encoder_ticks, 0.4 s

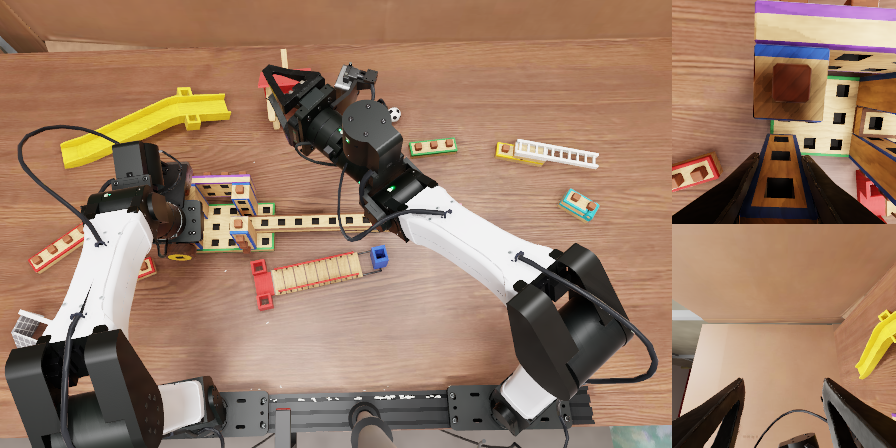R joints 37 104 72 30 -8 90, 437 113 311, 70 72 0, 1 0 -100, 53. L joints 9 87 57 -45 2 8, 311 294 93, 27 0 -96, 2 -100 0, 31. Camera 27 32 872, 34 0 -94, -2 -100 -1
2474,3231,2863,2393,1960,3076,53,2149,3034,2694,1540,2068,2138,31

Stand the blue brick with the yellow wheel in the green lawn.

2474,3231,2863,2393,1960,3076,54,2147,3035,2701,1536,2071,2139,0
